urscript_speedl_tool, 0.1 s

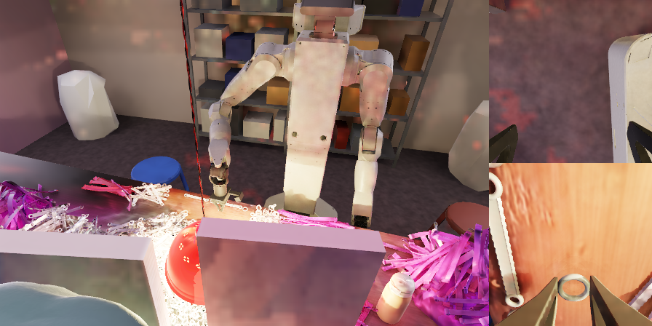R -107 948 1017, 1 100 -2, -31 -1 -95, 26. L 600 1306 1026, 3 98 -19, -92 10 38, 89. Base. Camera 986, 0 57 82, 100 0 0

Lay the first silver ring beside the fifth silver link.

speedl(in_tool([-0.203, -0.024, -0.071, -0.01, 0.02, 0.03]), a=5) # right
rq_move(217) # right
speedl(in_tool([0.000, 0.000, 0.000, 0.00, 0.00, 0.00]), a=5) # left
rq_move(2) # left
set_base([0.000, 0.000, 0.00])
